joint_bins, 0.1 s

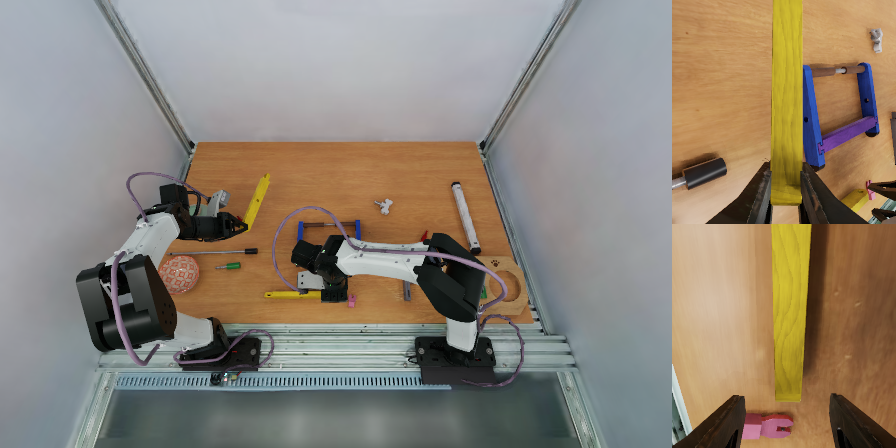R joints 65 111 76 -56 0 -27, 152 8 43, -1 0 -100, 100 1 -1, 45. L joints 16 84 52 -42 46 10, 309 265 132, 37 -64 -67, -17 -76 63, 14. Camera -107 4 858, 51 0 -86, 0 -100 0

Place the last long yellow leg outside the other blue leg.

128 129 127 130 128 128 121 128 128 128 128 128 128 0
